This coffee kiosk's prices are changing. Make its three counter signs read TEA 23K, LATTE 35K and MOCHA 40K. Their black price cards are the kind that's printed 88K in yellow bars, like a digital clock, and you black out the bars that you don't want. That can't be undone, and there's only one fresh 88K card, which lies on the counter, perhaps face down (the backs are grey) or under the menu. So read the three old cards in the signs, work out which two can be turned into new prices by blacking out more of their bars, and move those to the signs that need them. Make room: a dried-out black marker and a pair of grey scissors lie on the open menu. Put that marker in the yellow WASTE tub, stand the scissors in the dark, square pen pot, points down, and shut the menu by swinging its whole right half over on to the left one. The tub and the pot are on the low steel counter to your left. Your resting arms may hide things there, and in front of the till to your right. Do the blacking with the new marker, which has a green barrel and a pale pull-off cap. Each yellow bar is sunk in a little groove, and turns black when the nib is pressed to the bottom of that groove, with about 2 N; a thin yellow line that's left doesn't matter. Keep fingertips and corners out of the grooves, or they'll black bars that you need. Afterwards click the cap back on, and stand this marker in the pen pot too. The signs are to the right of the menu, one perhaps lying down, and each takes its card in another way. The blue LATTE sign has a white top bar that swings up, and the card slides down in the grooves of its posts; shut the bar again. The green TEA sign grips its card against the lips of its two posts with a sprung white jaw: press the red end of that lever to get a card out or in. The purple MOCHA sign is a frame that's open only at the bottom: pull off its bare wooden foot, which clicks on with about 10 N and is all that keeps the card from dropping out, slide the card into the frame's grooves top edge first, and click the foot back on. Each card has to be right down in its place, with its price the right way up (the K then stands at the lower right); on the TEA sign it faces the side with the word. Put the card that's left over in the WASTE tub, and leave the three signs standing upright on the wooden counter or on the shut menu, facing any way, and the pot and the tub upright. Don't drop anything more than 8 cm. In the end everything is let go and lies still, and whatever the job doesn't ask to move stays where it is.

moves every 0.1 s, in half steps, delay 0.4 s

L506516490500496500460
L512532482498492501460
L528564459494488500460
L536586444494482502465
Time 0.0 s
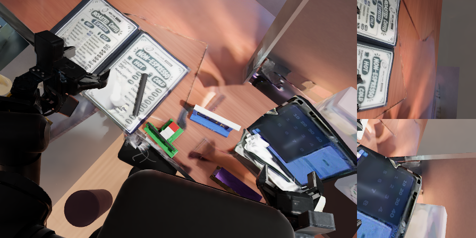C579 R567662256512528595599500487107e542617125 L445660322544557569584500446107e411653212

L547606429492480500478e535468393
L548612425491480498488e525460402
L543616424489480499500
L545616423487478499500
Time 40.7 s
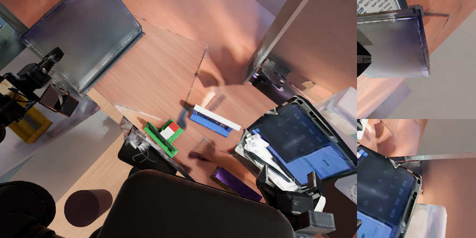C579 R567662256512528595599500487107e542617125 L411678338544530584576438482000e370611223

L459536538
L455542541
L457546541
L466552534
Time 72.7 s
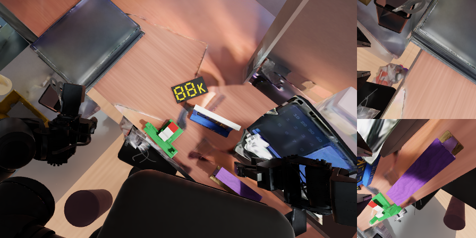C579 R544678253456587521412462473054e624592195 L431694287495591541597515479034e381628211

R491502459507450471500 L639480515495568505500e588526662
R492502463505454474500 L641480515495566504500e606510657
R493502473503468482500 L637480514495566505500
R493502481502478491500 L639480514495566505500
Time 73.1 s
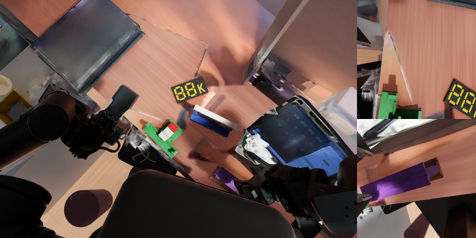C579 R544679244472595513422485440054e623594205 L458692285509594532576515436034e386634240

R497502488501490496500 L611484511497552505500e610460613
R499500496 L582486511497538505500e578442593
L566486513499534504500
L567486510499534502500
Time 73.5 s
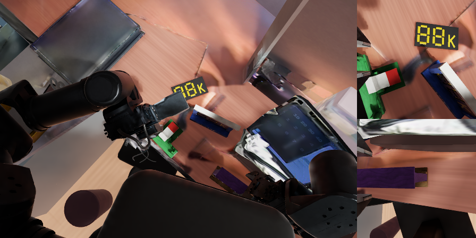C579 R543679238485598510439499421054e620595216 L485689285518596519537511408034e407637268

L567488509499534502500
L567488509499534504500
L566486507499532504500
Re499510498 L566488505499532504500
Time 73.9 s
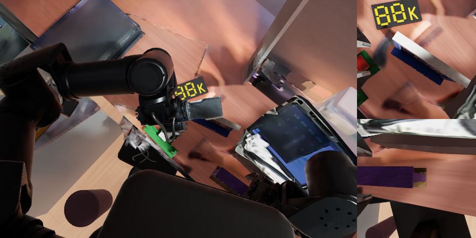C579 R543679238486598511441500419054e619595218 L503687285520597509509507401034e425628286

Re499510496 L561490504499530502500
L557490503499530502500e558414530
L552492506499528504500e561408525
L550490515502528506500
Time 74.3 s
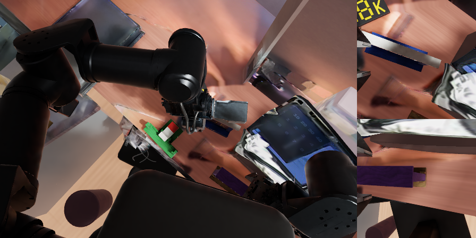C579 R543679238486598511442500419054e619596218 L516686285520598501485504401034e439617294

L543492513501524504500
L538494508501520504500
L521498507502510501500
L508498506
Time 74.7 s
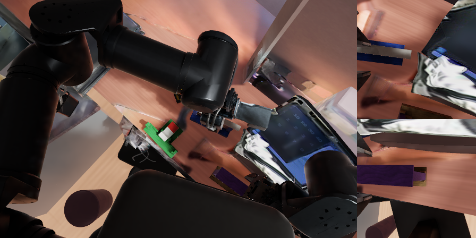C579 R543679237486598510442500419054e619596217 L528684284518598494465500406034e451604299

L499500504
hold
hold
L497512503
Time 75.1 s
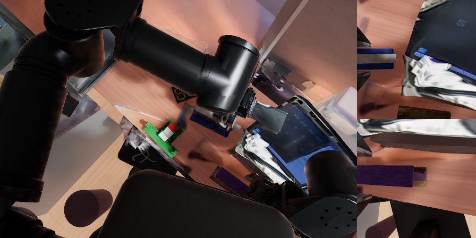C579 R543679237486598510442500419054e619597217 L535683285516598492454500411034e458597299

L493524504501498502500
L490536503
L494542502
L498542499
L501538496
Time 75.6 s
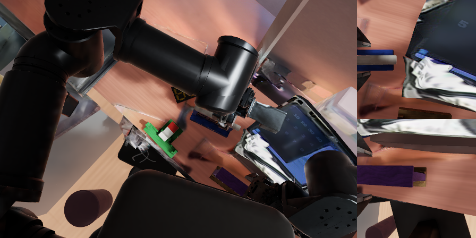C579 R543679237486598510442500419054e619597217 L534684286516598493454501411034e458598299

L503522497498498501476
L501508498498498501476
L501500502500500500483
L502500499500500500494
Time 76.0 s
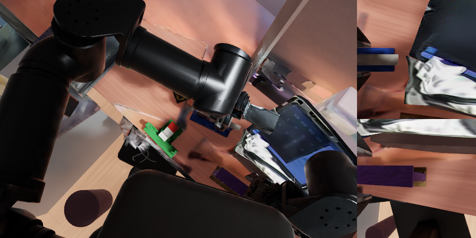C579 R543679237486598510442500419054e619597217 L534692286515599493455500411034e458601298

L502500499500500500494
L502500499500500500494
L500500500500500500504
hold
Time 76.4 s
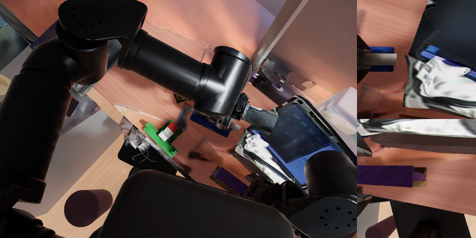C579 R543679237486598510442500419054e619597217 L534694286515599492456500410016e458603298

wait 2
L500492500495500491500
L502484499491500484500
L499472502486500473500
L496462501481500462500
L485454506477498454500
L481452507476498451500
L476454511473498449500e364538467
L474456509473498447500e379546454
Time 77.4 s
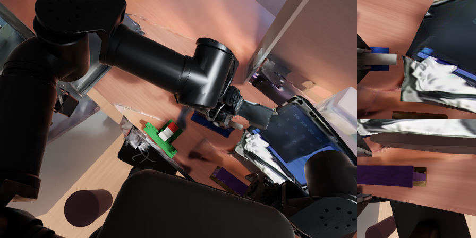C579 R543679237486598510442500419054e619597217 L535690285530594485455500411016e447603299

L468462511473498447500
L463466516473498449500
L460474521472496452500
L458476522472496450500
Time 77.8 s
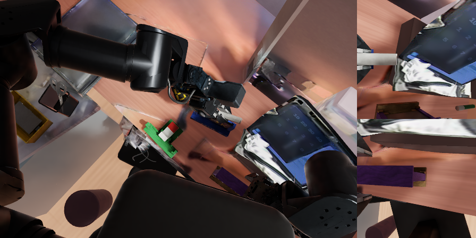C579 R543679237486598510442500419054e619597217 L532679287561573469455501411016e422607296

L454484523473498449500
L453490525474498451500
L455496525474498451500e520582453
L457498524473498449500e538588450
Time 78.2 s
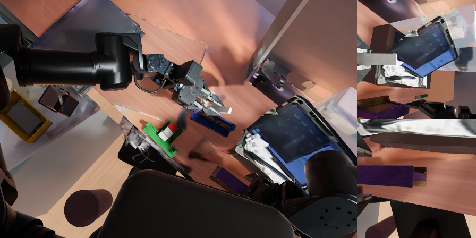C579 R543679237486598510442500419054e619597217 L526670289583537458455501411016e407615287

L461504523473494454500
L464508518476496459500
L475508513486498471500
L488508510491498482500
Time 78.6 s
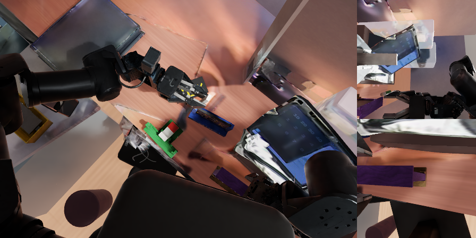C579 R543679237486598510442500419054e619597217 L516666294589496454454501411016e409628279

L495500505495498491516
L499498502499498498516
L499498502500500500513
hold
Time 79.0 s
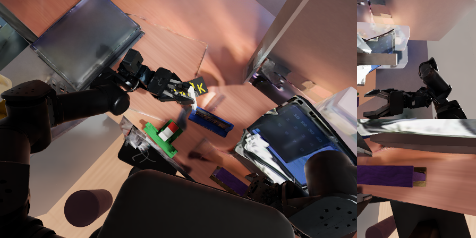C579 R543679237486598510442500419054e619597217 L510667297584467457455500411016e417640272

hold
hold
hold
L486506508
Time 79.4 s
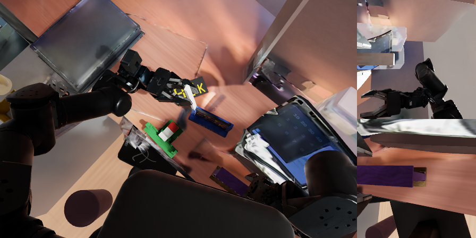C579 R543679237486598510442500419054e619597217 L509667298584464458455500410031e419642271

L471514514
L467516517
L471516514
L484510509
L495504504
hold
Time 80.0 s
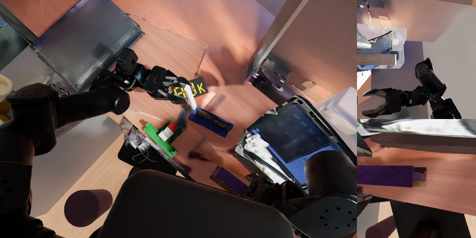C579 R543679237486598510442500419054e619597217 L505668300583464458455500411031e419642271

hold
L487496506499498502500
L474490511500496506500
L479444506497490519500
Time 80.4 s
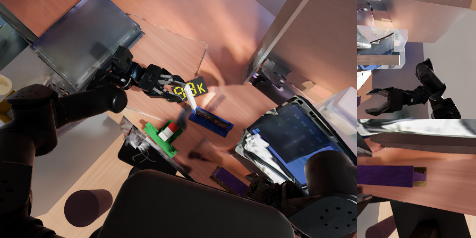C579 R543679237486598510442500419054e619597217 L503669301584464458455500410031e418641271

L491398496494486531500
L499384482499488542500
L513394472502488551500
L524428466509492556500e420390487
L534458464514496556500e454422492
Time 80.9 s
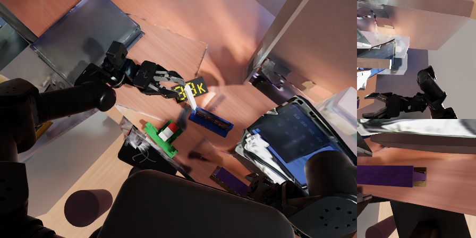C579 R543679237486598510442500419054e619597217 L500663303590472466462493408031e407634271

L538478467514498550500
L535488470514502544500
L534498474515502539500
L535500476514502536500
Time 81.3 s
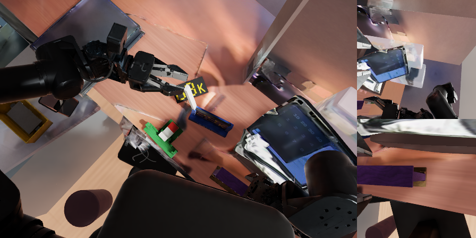C579 R543679237486598510442500419054e619597217 L504648299596510474476482405031e386610271

L542514472516506543500
L550526470519508553500
L556538470523514554500
L556554476527520553500e655516582
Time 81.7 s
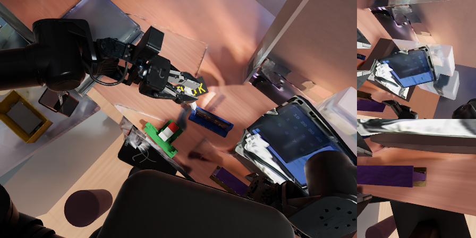C579 R543679237486598510442500419054e619597217 L510649294587544478484483403031e388604276

L550584486526526549500e660520560
L551600490524532543500
L538612494519532540500
L531608498518532534500
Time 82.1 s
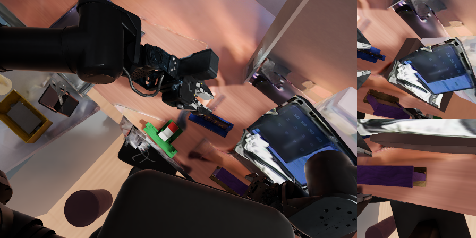C579 R543679237486598510442500419054e619597217 L519658289562576482483490402031e407604290

L515578502513524523500
L508550500509516516500
L504524505506506507500
L502508499
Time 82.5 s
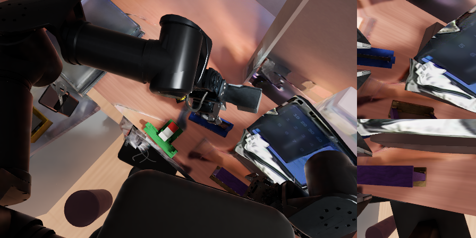C579 R543679237486598510442500419054e619597217 L528678287533593486464499407031e435606299

hold
hold
hold
L494522502
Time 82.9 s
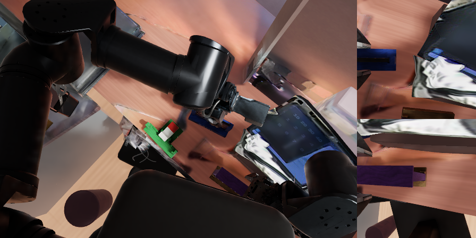C579 R543679237486598510442500419054e619597217 L530687287523597489455500410031e446605299

L490542501500502500500
L487556499
L491558498
L497536497499500502469
L499514496499500502469
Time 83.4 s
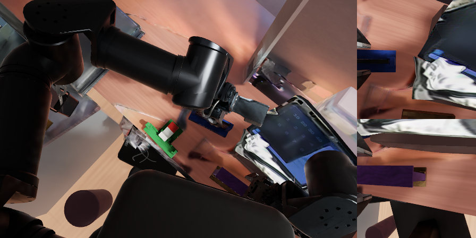C579 R543679237486598510442500419054e619597217 L530689288524596489455501411031e446606299

L502500499500500500479
L500500500500500500494
L500500500500500500493
L500500500500500500493
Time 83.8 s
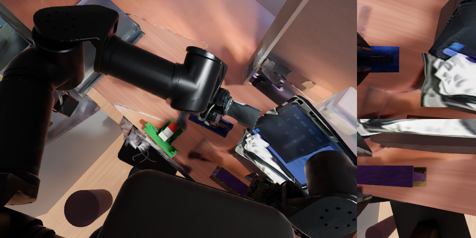C579 R543679237486598510442500419054e619597217 L528698288523597489455500411014e446609298

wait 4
L500478500
L500456500
L503428503
L503414503
L505424503
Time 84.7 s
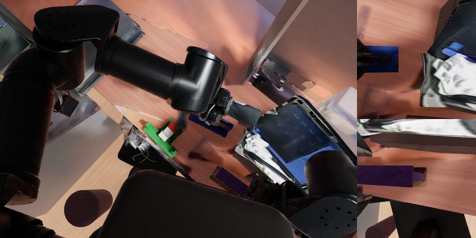C579 R543679237486598510442500419054e619597217 L528697288523597488455500411007e446608298

L505440503
L502470501
L503488503
hold
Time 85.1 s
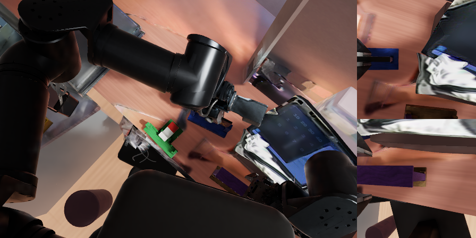C579 R543679237486598510442500419054e619597217 L528684287522597488455499411007e445603299

hold
L496496522502498506493
L493492543504494513493
L486486583504482524493
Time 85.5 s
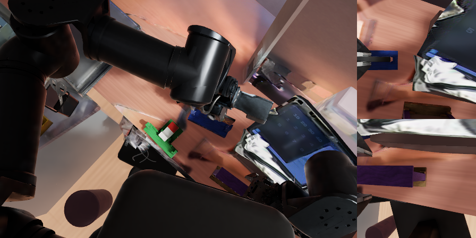C579 R543679237486598510442500419054e619597217 L529679288523597488455500411007e445600300

L476484608504476530493
L456492620501462527493
L440504614495452520493
L433518581486450510493
L433524552485454500493
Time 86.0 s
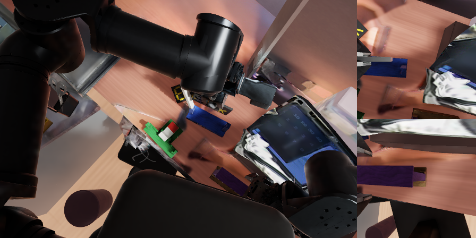C579 R543679237486598510442500419054e619597217 L526677298511599490462495408007e449596301

L439528527483458492493
L444528515485462490493
L439532511479458485493
L429538507474450480493e407534486
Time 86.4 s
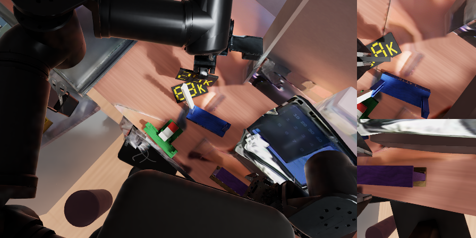C579 R543679237486598510442500419054e619597217 L515678317504599487493487401007e449594301

L422542505471448477493e399532478
L422540503469450477493
L428538493466454474493
L432538488465456472493
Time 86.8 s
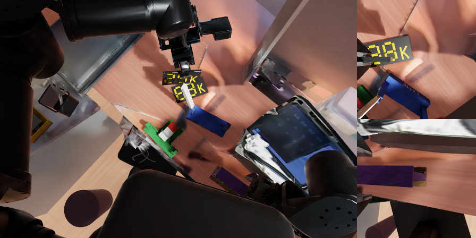C579 R543679237486598510442500419054e619597217 L503684320518595476520473406007e435601299

L435538483465458470493
L436538478464458468493
L440538479467462472493
L445536480471468477493
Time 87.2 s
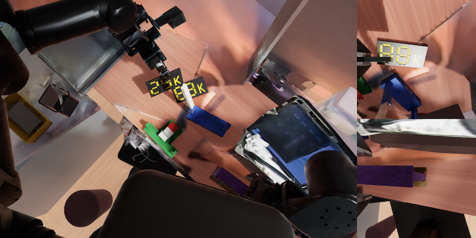C579 R543679237486598510442500419054e619597217 L489691319545582466541447426007e416608294

L465538487481480484493
L478544494490488492493
L495542495495494497493
L498542494
